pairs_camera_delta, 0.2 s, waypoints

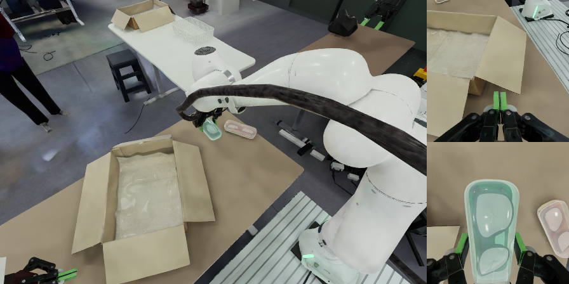R -24 -70 878, 0 62 79, 83 -43 34, 61. L -365 339 505, 73 7 68, 44 71 -55, 0. Camera 752, 0 -61 -79

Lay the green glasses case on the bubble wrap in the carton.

R: position x=-11 y=-9 z=-35 rotation rx=+0.0 ry=-2.6 rz=-3.4 grip=-39 | L: position x=+0 y=+0 z=+0 rotation rx=+0.1 ry=+0.0 rz=-0.1
